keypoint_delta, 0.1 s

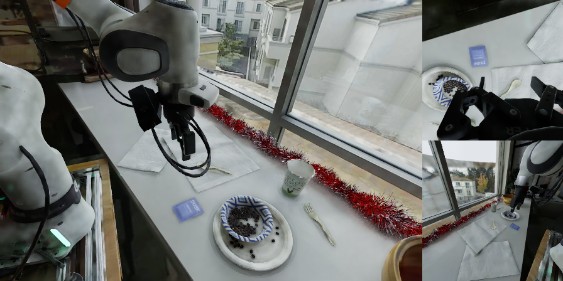R -56 366 453, 1 100 8, -44 -7 90, 87. Camera 558, 5 59 81, 100 -8 0

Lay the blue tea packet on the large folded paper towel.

R512530477504499496496504492
